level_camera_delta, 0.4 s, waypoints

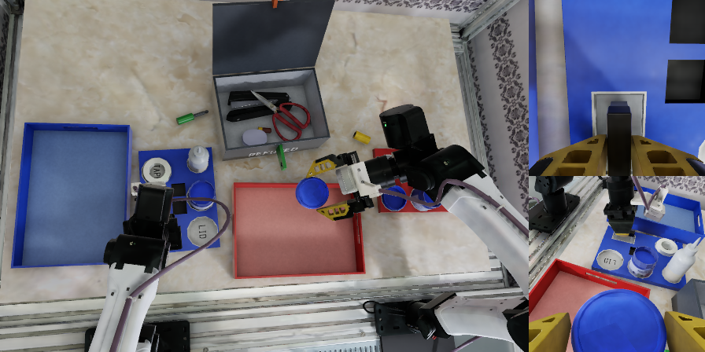R 222 658 122, -86 45 -24, -32 -12 94, 59. L -69 827 67, 1 97 26, 99 -4 12, 13. Camera 860, 18 96 22, 98 -19 0

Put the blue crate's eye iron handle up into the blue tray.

R500500500500500500460 L496503501499498504515
